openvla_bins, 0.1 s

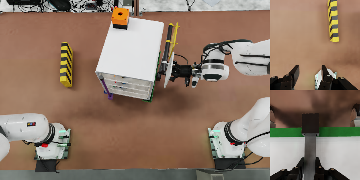R 159 -117 982, -92 -6 39, -21 92 -34, 25. L -625 -170 666, 4 37 93, 100 -4 -3, 50. Camera 1039, -1 -36 -93

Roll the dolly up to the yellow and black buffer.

128 128 128 128 128 128 1 128 128 128 128 128 128 143
